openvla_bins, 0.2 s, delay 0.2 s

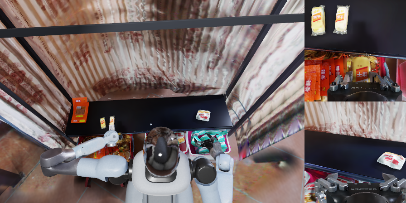R 357 254 1287, -25 -36 90, 95 -27 16, 103. L -278 298 1413, -3 22 98, 99 -13 5, 40. Camera 1424, -2 -52 -86

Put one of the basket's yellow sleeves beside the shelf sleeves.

128 128 128 128 128 128 255 126 96 151 127 130 133 80
